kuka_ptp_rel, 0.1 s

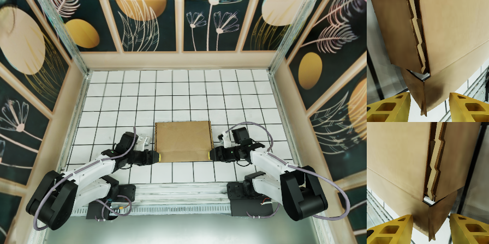R joints 17 62 16 -20 -40 19, 154 -150 38, 12 69 -71, 15 -72 -68, 37. L joints -29 61 13 -9 33 -34, 147 117 44, 14 -71 -69, -14 -70 70, 36. Camera -165 5 951, 49 -2 -87, -2 -100 1

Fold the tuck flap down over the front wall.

R: PTP_REL {A1 -0.09, A2 0.10, A3 0.03, A4 -0.03, A5 -0.03, A6 -0.06}
R: GRIP(36.6)
L: PTP_REL {A1 -0.01, A2 -0.08, A3 -0.20, A4 0.30, A5 0.05, A6 -0.03}
L: GRIP(37.2)
